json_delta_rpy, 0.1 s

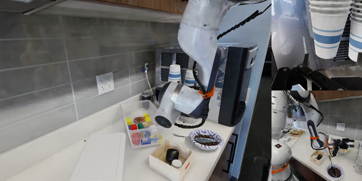R 485 -291 262, 21 -96 18, 98 21 -1, 86. Camera 100 482 512, 67 -67 -32, -71 -70 -4

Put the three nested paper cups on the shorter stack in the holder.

{"arm": {"position": {"x": 0.3, "y": -0.1, "z": 0.1}}}
